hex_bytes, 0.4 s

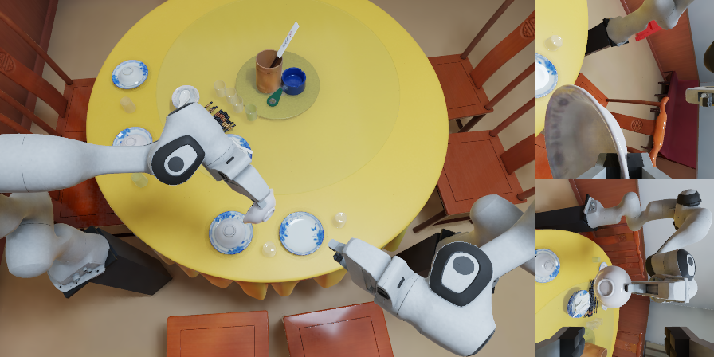R 136 718 134, -74 33 59, -29 -94 18, 57. L -29 785 267, 58 61 -54, 40 -79 -46, 4. Camera 1264, -1 92 39, 100 1 0

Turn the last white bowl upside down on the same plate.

822815A747F97DB7F63D87E295C73C6538AA7D4FFF
